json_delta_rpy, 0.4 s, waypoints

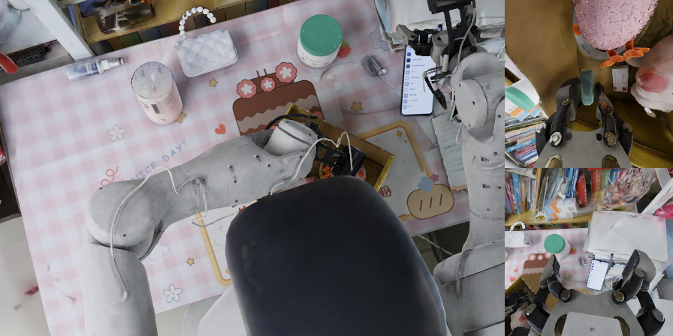R 456 -424 255, 82 -6 -57, -8 -100 -1, 120. L 345 -159 62, 17 -31 -94, -63 70 -34, 22. Camera 135 40 1337, 15 -6 -99, -34 -94 0

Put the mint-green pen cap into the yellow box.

{"right": {"position": {"x": 0.0, "y": -0.2, "z": -0.1}, "rotation": {"roll": 0.1, "pitch": -0.1, "yaw": 0.0}}, "left": {"position": {"x": -0.2, "y": 0.6, "z": -38.0}, "rotation": {"roll": 0.1, "pitch": 0.1, "yaw": 0.1}, "grip": 0.00}}
